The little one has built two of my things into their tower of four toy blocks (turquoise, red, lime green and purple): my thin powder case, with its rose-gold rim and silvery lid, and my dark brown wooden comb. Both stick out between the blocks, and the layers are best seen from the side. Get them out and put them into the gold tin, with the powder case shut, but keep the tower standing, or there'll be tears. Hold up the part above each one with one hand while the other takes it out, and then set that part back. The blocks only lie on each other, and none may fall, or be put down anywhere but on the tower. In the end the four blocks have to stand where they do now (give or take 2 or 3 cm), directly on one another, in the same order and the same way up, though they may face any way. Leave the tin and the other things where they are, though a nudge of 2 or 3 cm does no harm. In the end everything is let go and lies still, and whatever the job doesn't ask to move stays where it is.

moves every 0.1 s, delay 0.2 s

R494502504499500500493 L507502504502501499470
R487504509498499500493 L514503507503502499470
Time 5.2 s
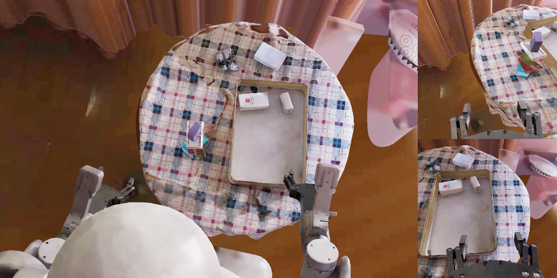C573 R556782317508559580600498491071e536732186 L443780315529555578594498466071e395714197

R477506516498499501495 L524505512505503498480
R473507520497499501500e504512519 L530506516507504497495
R470507521497498501500e507512521 L531507517507504497500
R471506521497497500500 L532507517507504497500
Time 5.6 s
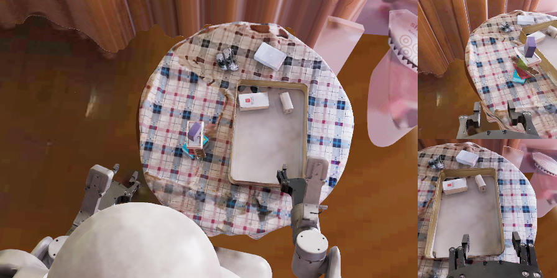C573 R548784322507562578600499492064e535735190 L451782319533549580593499462041e397719201

R470507521497498501500 L533506517507505497500
R470506522497498501500 L533506517507505496500
R480504515e504507517 L521504511505503497500
R481504515499499501500e506506517 L521505511505503498500
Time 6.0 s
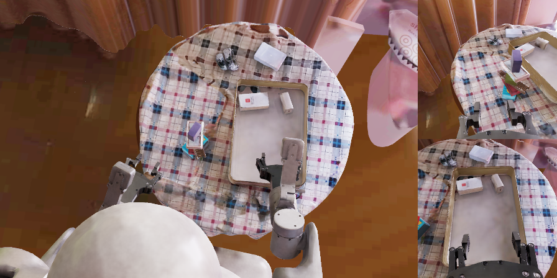C573 R536788330504566575600499495064e535739199 L464785326541539583590499456041e401728208

R479507515498499500500 L525505513506503498500
R476505516498499501500 L525505513505503497500
R481504513498499500500 L521504510504503497500
R488502509e508504514 L514502507503502498500
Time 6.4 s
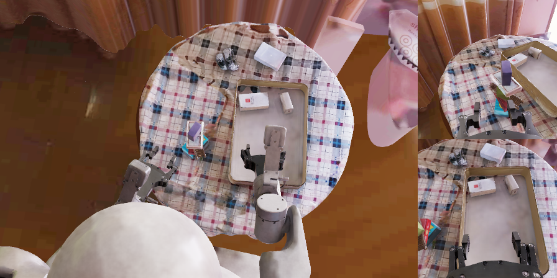C573 R528790335503568573600500496064e535742206 L473787331545532584588500453041e405733214

R490502507499499500500e512503511 L512502506502502499500
R493502506 L511502505502502499500
R492502505499499500500 L510501504
R493502504 L509501503502501499500
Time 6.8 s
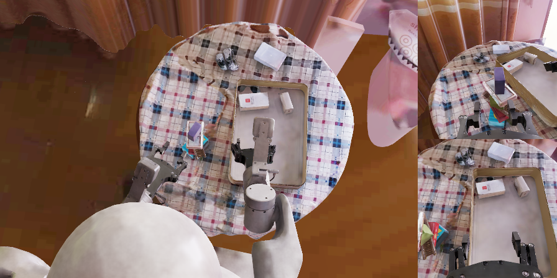C573 R524791339503569572600500497064e536743211 L477788334548528583587500450041e408737218

R494501504e508501508 L508501503
R495502504499500500500e511501508 L507501503501501499500
R496501504 L507500504
R496501503 L506500503501501499500
